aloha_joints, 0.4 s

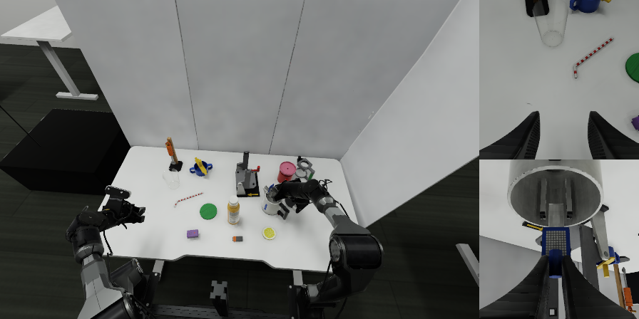R joints 8 93 -55 47 32 106, 376 -186 160, 47 44 -77, -68 73 0, 9. L joints 42 45 -32 -39 60 66, 206 329 217, 63 -14 -77, -19 -98 2, 37. Camera -116 -43 938, 63 3 -77, 8 -100 3
[0.732, 0.791, -0.560, -0.676, 1.041, 1.152, 0.37, 0.131, 1.622, -0.966, 0.814, 0.563, 1.854, 0.09]

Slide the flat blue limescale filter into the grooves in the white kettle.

[0.732, 0.791, -0.560, -0.676, 1.041, 1.152, 0.37, 0.135, 1.640, -0.949, 0.843, 0.541, 1.824, 0.00]
